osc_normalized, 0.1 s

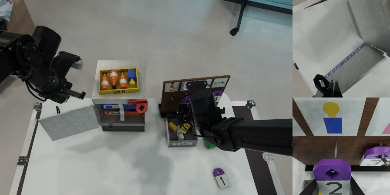R 391 -168 122, 76 8 -64, 8 -100 -2, 34. L 369 200 220, 21 -9 -97, -40 -92 0, 0. Camera -28 -5 780, 57 -3 -82, -4 -100 1

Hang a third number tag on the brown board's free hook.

[0.018, 0.001, -0.007, -0.004, -0.011, 0.004, 0.99, 0.000, 0.000, 0.000, 0.000, 0.000, 0.000, 1.00]
